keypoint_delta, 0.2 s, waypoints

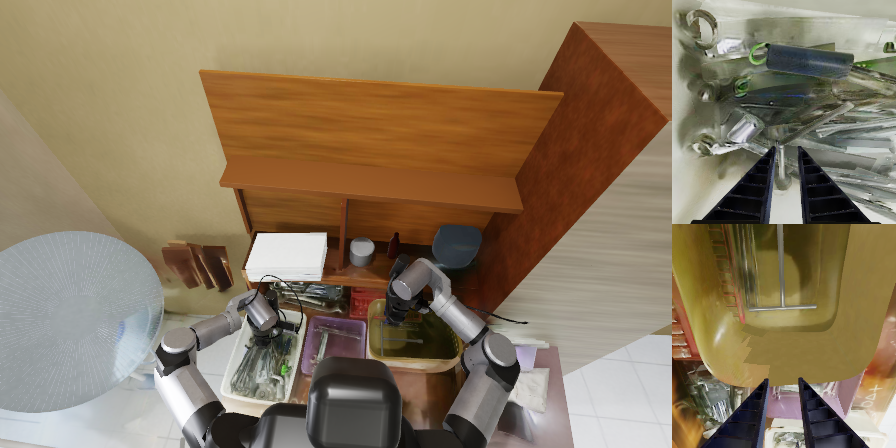R 191 1093 462, -8 100 1, -6 0 -100, 29. L -238 1259 443, 0 100 -1, -4 -1 -100, 23. Camera 1303, 1 78 62, 100 -2 0

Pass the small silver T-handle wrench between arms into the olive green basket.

R500500500500500504500500495 L499504500500500505500500496
